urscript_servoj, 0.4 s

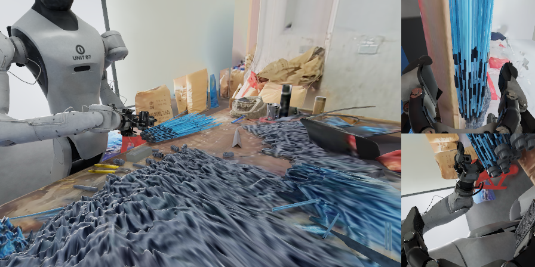R joints -55 -69 32 -95 11 13 62, 230 138 136, -35 86 -38, 21 -32 -92, 119. L joints 143 -90 -94 -96 -10 -48 5, 148 344 32, 95 27 -14, 14 4 99, 78. Camera 1064 -462 473, -54 75 -37, 81 58 0
servoj([-0.9516, -1.2098, 0.5648, -1.6534, 0.1984, 0.2291, 1.0801]) # right
rq_move(2) # right
servoj([2.4995, -1.5714, -1.6346, -1.6740, -0.1706, -0.8314, 0.0854]) # left
rq_move(89) # left

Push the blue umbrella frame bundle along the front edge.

rq_move(0) # right
servoj([2.5308, -1.5369, -1.6650, -1.6539, -0.2403, -0.8657, -0.0062]) # left
rq_move(196) # left
